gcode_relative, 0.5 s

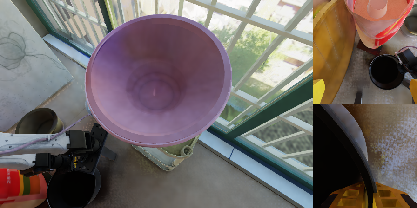R 166 -155 133, -3 -6 -100, 12 -99 6, 4. L 249 72 633, 48 -14 -87, -26 -97 1, 94. Camera -270 -53 958, -3 -46 -89, -100 6 0

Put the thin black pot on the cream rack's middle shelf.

T1 G91 G1 X-2.8 Y-2.5 Z-0.5 A-0.5 B0.5 C0.0 S0.0
